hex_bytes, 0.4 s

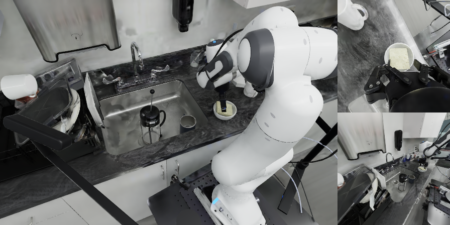R 272 781 744, 25 97 -5, -14 -1 -99, 81. Camera 863, 0 75 66, 100 0 0

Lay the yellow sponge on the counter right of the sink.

8047FF8088098037F9162
